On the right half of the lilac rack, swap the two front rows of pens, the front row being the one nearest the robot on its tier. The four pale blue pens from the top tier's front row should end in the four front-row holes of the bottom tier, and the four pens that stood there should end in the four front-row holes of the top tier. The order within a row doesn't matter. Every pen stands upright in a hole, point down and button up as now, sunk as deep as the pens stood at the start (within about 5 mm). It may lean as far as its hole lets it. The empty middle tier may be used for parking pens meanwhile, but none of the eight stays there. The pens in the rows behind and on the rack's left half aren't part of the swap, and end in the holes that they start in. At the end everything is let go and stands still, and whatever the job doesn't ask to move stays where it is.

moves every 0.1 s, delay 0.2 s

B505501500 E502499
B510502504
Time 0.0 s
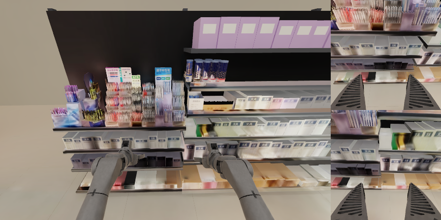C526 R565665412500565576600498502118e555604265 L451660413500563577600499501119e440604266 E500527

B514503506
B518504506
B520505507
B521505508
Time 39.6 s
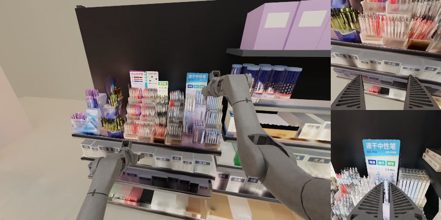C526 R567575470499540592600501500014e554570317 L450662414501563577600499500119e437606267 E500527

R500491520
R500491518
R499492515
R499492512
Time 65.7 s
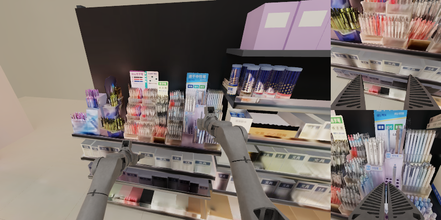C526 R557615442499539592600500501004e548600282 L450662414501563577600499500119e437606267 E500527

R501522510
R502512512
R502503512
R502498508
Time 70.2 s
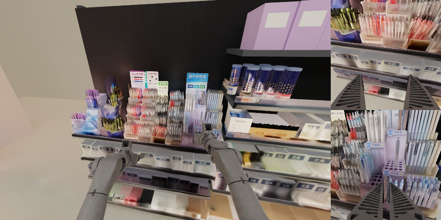C526 R555634437499538592600501501013e548604273 L450662414501563577600499500119e437606267 E500527

R498501499
R498501499
R498501499
hold
hold
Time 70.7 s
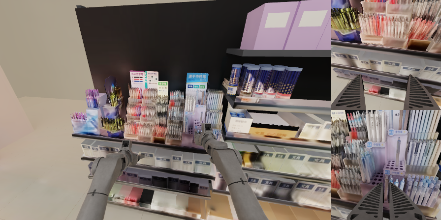C526 R555635437499539592600501501013e548604272 L450662414501563577600499500119e437606267 E500527

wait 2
R501499504
R502498507
R503496512
R503495515
R503495518
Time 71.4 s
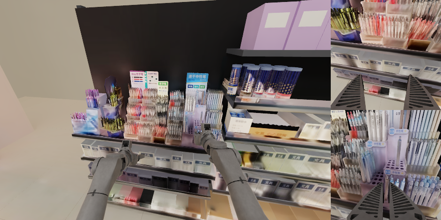C526 R554635438499539592600500501013e548604274 L450662414501563577600499500119e437606267 E500527

R503494521
R503493523
R503492524
R503492519
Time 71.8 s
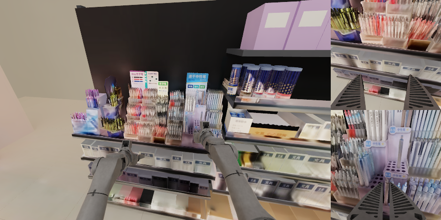C526 R554636443499540592600500501013e548602279 L450662414501563577600499500119e437606267 E500527

R502492515
R502495509
R502496506
R502497504
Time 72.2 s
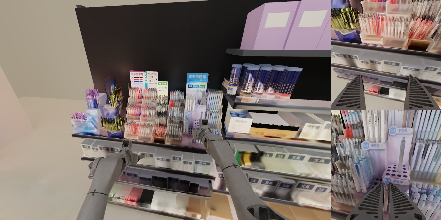C526 R555635449499540592600499501013e548599284 L450662414501563577600499500119e437606267 E500527

R502497504
R502497504
R502497504
R502497503
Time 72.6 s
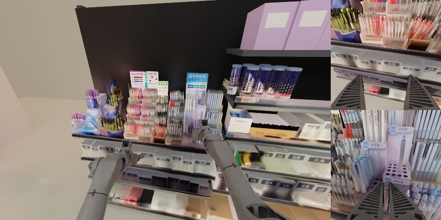C526 R555636449499540592600499501013e548599285 L450662414501563577600499500119e437606267 E500527

R502497503
R502497503
R502497503
R502496503
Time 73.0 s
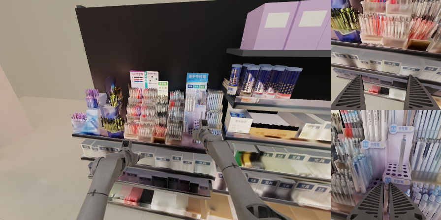C526 R555637449499540592600499501013e548599285 L450662414501563577600499500119e437606267 E500527

R502495503
R502495503
R501496502
R501498502
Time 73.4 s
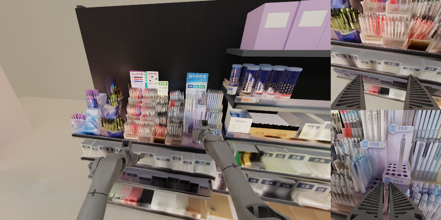C526 R555637449499539592600500501013e548599285 L450662414501563577600499500119e437606267 E500527

hold
hold
hold
hold
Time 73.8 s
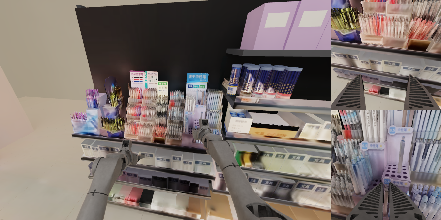C526 R555636450499539592600500501013e548599285 L450662414501563577600499500119e437606267 E500527

R500500500500501500495
R500500500500501500495
R500500500500500500495
R500500500500500500495
R501500500500500500495
hold
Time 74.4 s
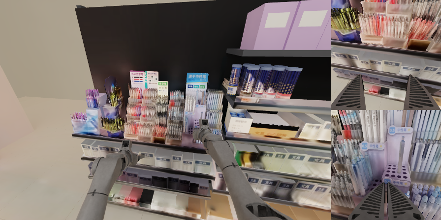C526 R555636450499539592600500501005e548599285 L450662414501563577600499500119e437606267 E500527

R498495495
R496490490
R495486488499500500507
R495482490
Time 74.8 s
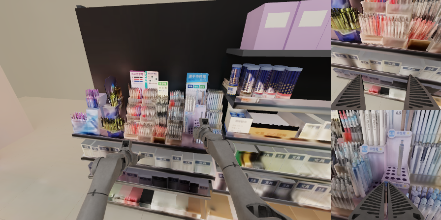C526 R555633450500538593600500500004e548599285 L450662414501563577600499500119e437606267 E500527

R496465494
R497453496
R497439499
R497434499
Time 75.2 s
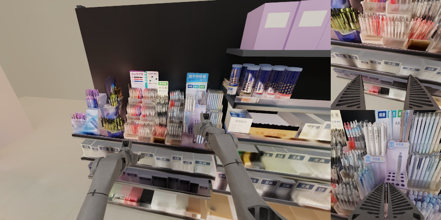C526 R555622447500539592600501500004e547599284 L450662414501563577600499500119e437606267 E500527

R498432502
R500432505
R505434514
R510435521
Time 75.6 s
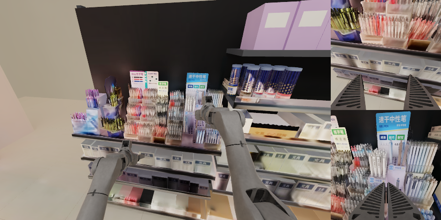C526 R554594447499539592600501501004e546592295 L450662414501563577600499500119e437606267 E500527

R513443527
R513448530
R512458531
R511464532
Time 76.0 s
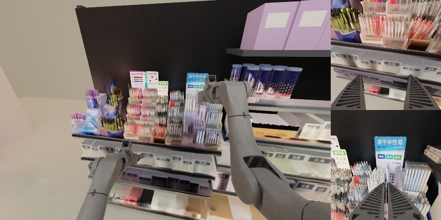C526 R558574455500539592600500500004e548580308 L450662414501563577600499500119e437606267 E500527

R509474534
R508480535
R507488532
R506491529
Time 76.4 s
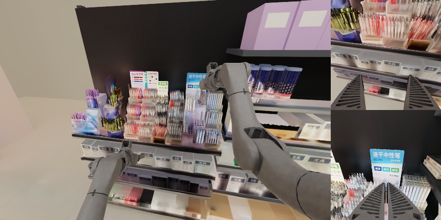C526 R562564468500539592600500500004e551566318 L450662414501563577600499500119e437606267 E500527

R504499522
R503506517
R502509510
R501508506
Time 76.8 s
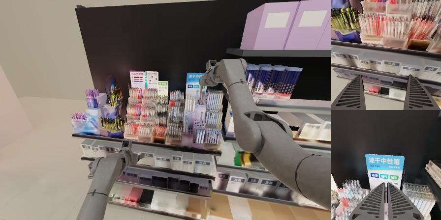C526 R564562479500539592600500500004e552556323 L450662414501563577600499500119e437606267 E500527

R500504503
R500502501
hold
hold
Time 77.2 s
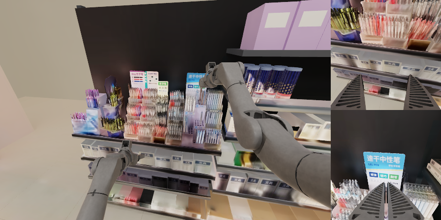C526 R565565481500539592600500500004e552555323 L450662414501563577600499500119e437606267 E500527

R499501503
R499502506
R499504505
R499505502
R500508499
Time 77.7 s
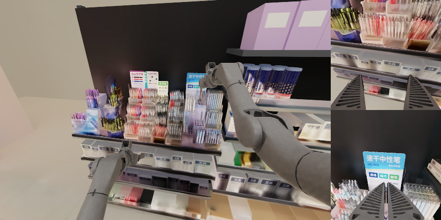C526 R565566482500539592600500500004e552554324 L450662414501563577600499500119e437606267 E500527

R500512497501500500500
R501515496
R501516496501500500500
R502515496502500500500
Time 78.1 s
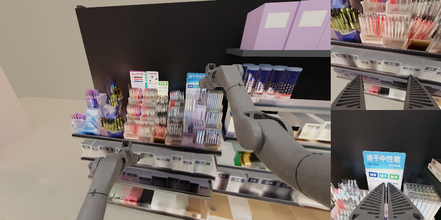C526 R565567482500538593600500500004e552556323 L450662414501563577600499500119e437606267 E500527

R501515496
R502516495501500500500
R502512496
R501511498
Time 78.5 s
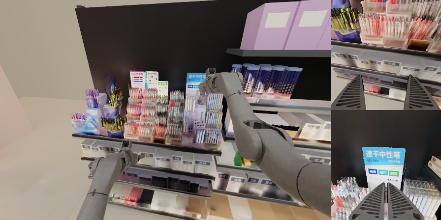C526 R565571481500535594600500500004e552562321 L450662414501563577600499500119e437606267 E500527

R501509499
R501507499500500500514
R501507498500500500510
R501505499500500500505
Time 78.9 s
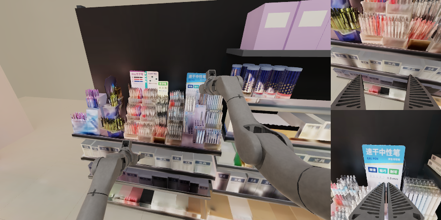C526 R565573480500534594600500500008e553564319 L450662414501563577600499500119e437606267 E500527

R500504499
R500504499
R500504499
R500503499
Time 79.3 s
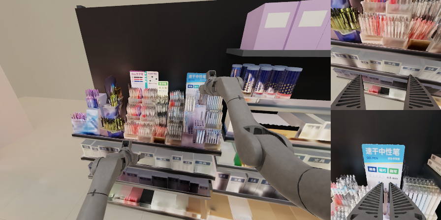C526 R565573480500534594600500500013e553565319 L450662414501563577600499500119e437606267 E500527

hold
R500500494
R500499488498500500500
R496501482497500500500
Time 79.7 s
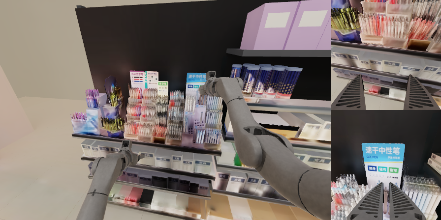C526 R565574480500534594600500500013e553566319 L450662414501563577600499500119e437606267 E500527

R492501479496500500500
R489503481497500500500
R487503485497500500500
R488504490
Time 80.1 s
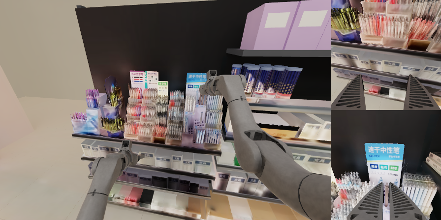C526 R563572473500537593600501500013e552569317 L450662414501563577600499500119e437606267 E500527

R490503493
R495503496
R498503498
R499502499
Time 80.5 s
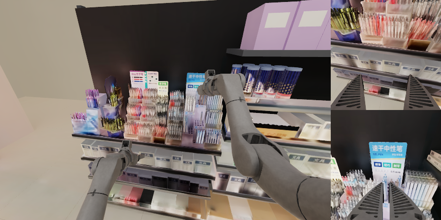C526 R560573470499538592600501500013e550570316 L450662414501563577600499500119e437606267 E500527

R499502499
hold
hold
hold
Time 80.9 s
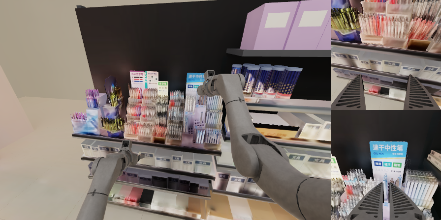C526 R560573470500539592600500500013e549570316 L450662414501563577600499500119e437606267 E500527

hold
R498499503
R496497506
R495494511
R496490515
R498491517
R499491518
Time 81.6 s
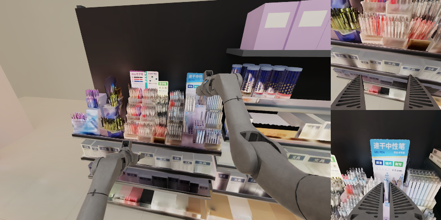C526 R559575472500540592600500500013e549567317 L450662414501563577600499500119e437606267 E500527

R500492520
R500491521
R501491517
R501491512
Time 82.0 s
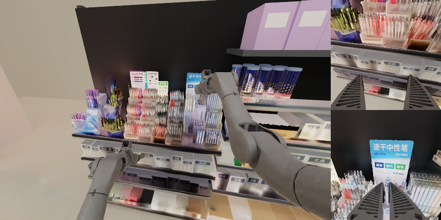C526 R558575479500540592600500500013e549562320 L450662414501563577600499500119e437606267 E500527

R502494507
R502495505
R502496503
R502497503
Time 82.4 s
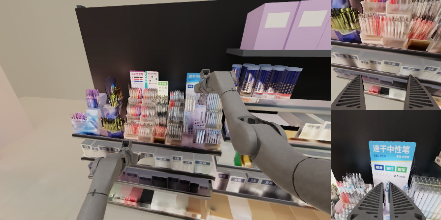C526 R558575482500540592600500501013e549558322 L450662414501563577600499500119e437606267 E500527

R502497502
R502499502
R502500502
R502501501
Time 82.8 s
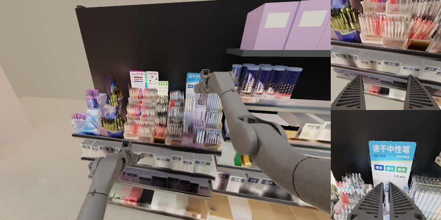C526 R558574482500539592600500500013e549558322 L450662414501563577600499500119e437606267 E500527

R502501501
R502499501
R502498501
R501498501
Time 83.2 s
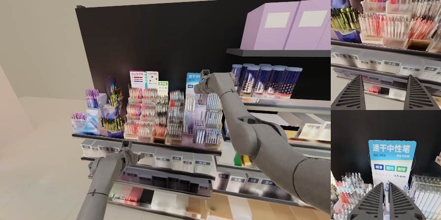C526 R558575482500539592600500500013e549558322 L450662414501563577600499500119e437606267 E500527

R501498501
R501498501
hold
hold
hold
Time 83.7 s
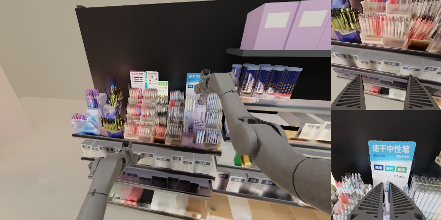C526 R558575482500539592600500500013e549558322 L450662414501563577600499500119e437606267 E500527

hold
R500500501500500500495
R500500500500500500495
R500501500499500500495
R500500500500500500495
R500500500500500500495
hold
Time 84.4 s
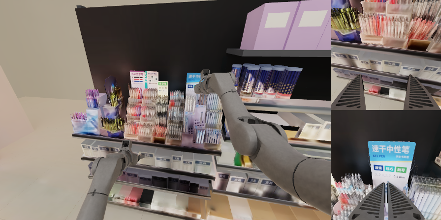C526 R558575482500539592600500500004e549558322 L450662414501563577600499500119e437606267 E500527

R503494497
R505488495499500500507
R505478496
R503468498
R500464499
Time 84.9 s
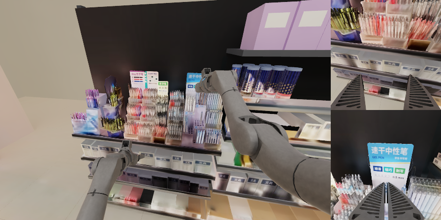C526 R560572481500540592600500500004e549557322 L450662414501563577600499500119e437606267 E500527

R499468498
R497480489
R495489482
R492509467
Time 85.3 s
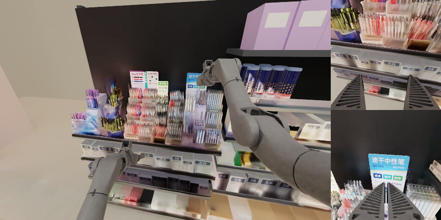C526 R560559479500539592600500500004e549555322 L450662414501563577600499500119e437606267 E500527

R490521455
R488538448
R487548446
R489559451
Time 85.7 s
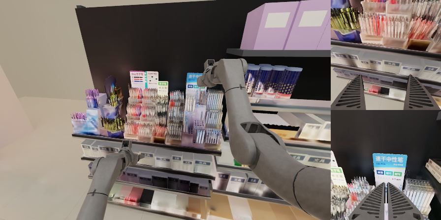C526 R557563464500538592600501500004e547569315 L450662414501563577600499500119e437606267 E500527

R491564457
R494569468
R495569476
R496567485
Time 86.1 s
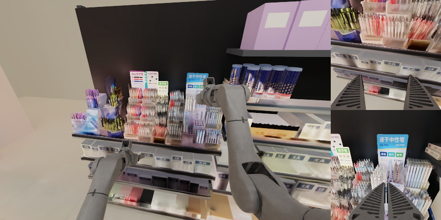C526 R554582449499539592600501500004e546586301 L450662414501563577600499500119e437606267 E500527

R497563491
R498557494
R499551495
R499543497
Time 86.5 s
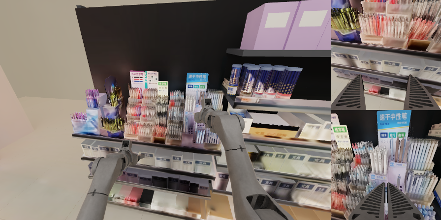C526 R553606444499539592600501500004e546597287 L450662414501563577600499500119e437606267 E500527

R498538498
R499528504
R500521510
R500510512
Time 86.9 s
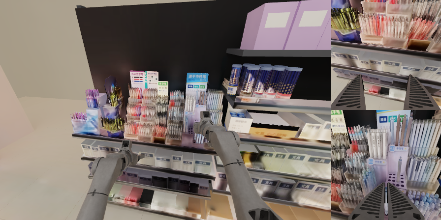C526 R553623444500540592600500500004e546600282 L450662414501563577600499500119e437606267 E500527

R501501512
R500497508
R500497504
R500496502
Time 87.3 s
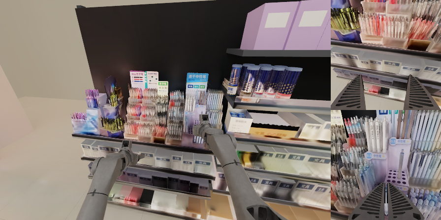C526 R554627447500540592600500500004e547599284 L450662414501563577600499500119e437606267 E500527

R500496502
R499497501
R499498501
hold
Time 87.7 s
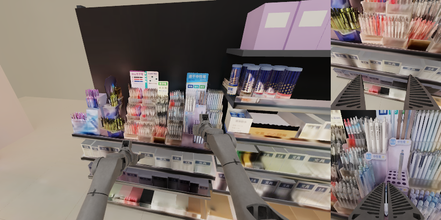C526 R554627447500540592600500500004e547599284 L450662414501563577600499500119e437606267 E500527

hold
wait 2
R500504501
R500508502
R500507501
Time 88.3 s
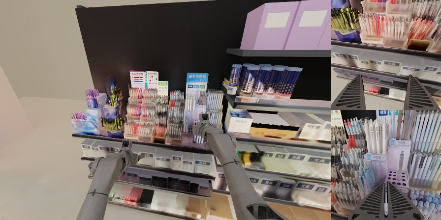C526 R554626448500539592600500500004e547599284 L450662414501563577600499500119e437606267 E500527

R501507500501500500500
R502508499
R503514497
R503516496501500500500
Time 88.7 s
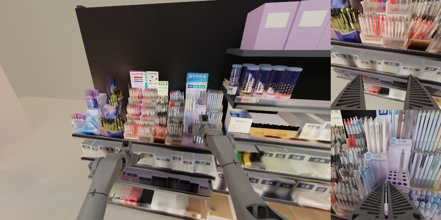C526 R553628449500538592600500500004e547599284 L450662414501563577600499500119e437606267 E500527

R503516496
R503517495
R503515496500500500500
R503512497
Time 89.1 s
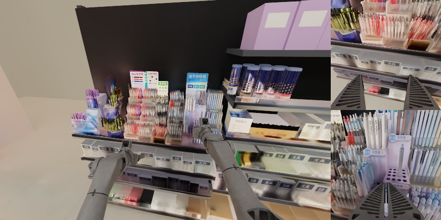C526 R554631448499536593600500500004e547600282 L450662414501563577600499500119e437606267 E500527

R502510497
R502509497
R502508497499500499514
R502506497499500499510
